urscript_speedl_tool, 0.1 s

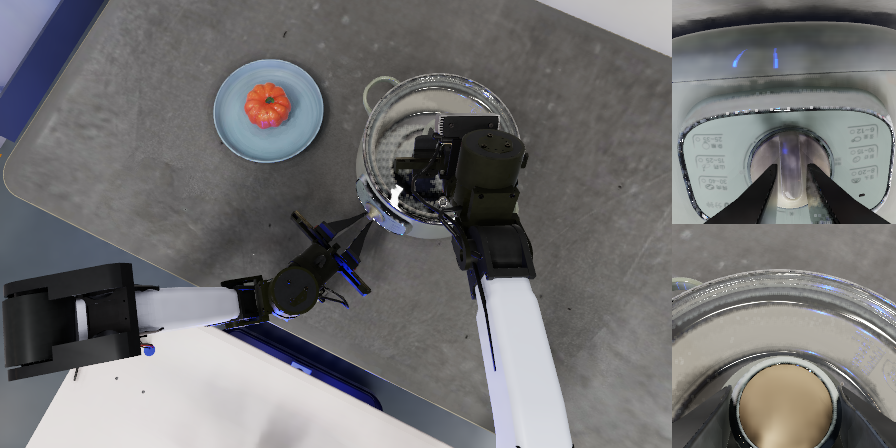R 157 615 237, 0 65 76, 100 0 1, 46. L 41 709 128, 70 26 67, -68 -6 73, 11. Camera 796, 0 98 17, 100 0 0

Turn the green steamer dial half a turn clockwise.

speedl(in_tool([0.023, 0.008, -0.001, -0.02, 0.22, 0.05]), a=5) # right
rq_move(255) # right
speedl(in_tool([0.001, 0.003, -0.004, -0.02, 0.00, -0.02]), a=5) # left
rq_move(228) # left
